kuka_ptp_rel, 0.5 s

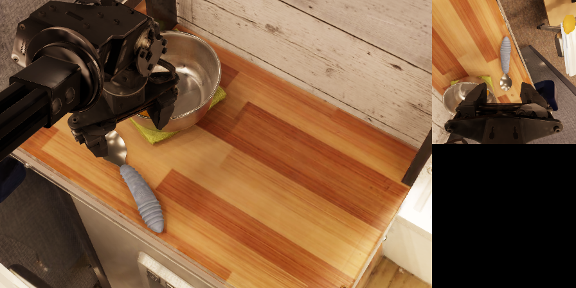R joints 16 -9 38 12 56 -54, 236 87 115, 6 15 -99, -90 44 2, 48. Camera 21 -154 611, 42 28 -86, 56 -83 0

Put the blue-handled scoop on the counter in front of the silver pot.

PTP_REL {A1 -0.03, A2 0.10, A3 -0.03, A4 0.00, A5 -0.02, A6 -0.05}
GRIP(48.6)
